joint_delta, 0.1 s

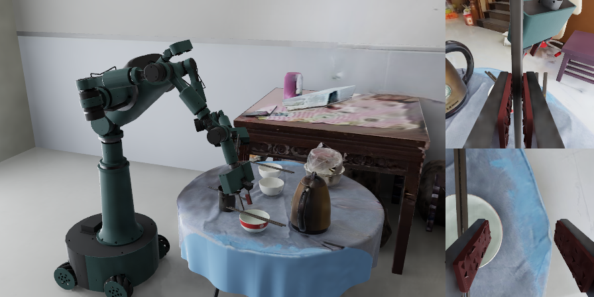R joints 57 89 85 57 1 24 14, 606 -350 158, 34 -9 -94, -27 -96 0, 45. L joints -159 -104 156 -87 6 39 -22, 498 -137 273, 52 -80 -30, -84 -55 1, 6. Camera 1004 -1677 880, -32 88 -34, 94 34 0

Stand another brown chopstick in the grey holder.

R500504499501499499501501 L497515521494488470505494
